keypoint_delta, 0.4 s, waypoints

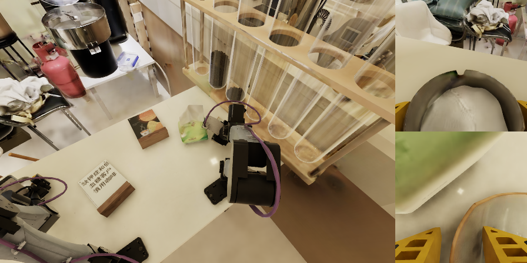R 87 686 457, -28 80 52, 48 -36 80, 32. L -654 680 208, -77 31 55, 58 1 81, 82. Camera 705, 0 83 56, 100 0 0

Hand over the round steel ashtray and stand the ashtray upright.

R499505499501504494507502501 L504506499511512508496509491
